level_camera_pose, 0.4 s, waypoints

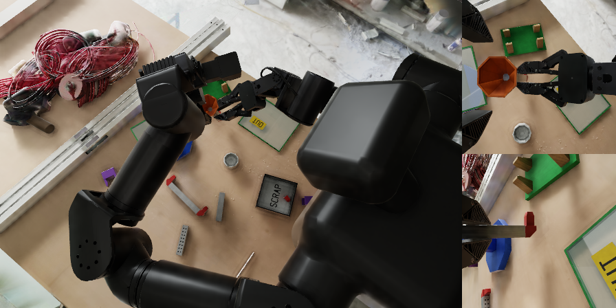R -40 862 381, -75 65 -11, 26 14 -96, 18. L -76 729 350, 14 97 21, 27 16 -95, 87. Camera 964, 0 96 27, 100 0 0
R490715345425565489526514404018 L481682338514597521527516405087

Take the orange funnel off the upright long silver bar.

R490715345424564489526514404000 L483692340516597519526515404088
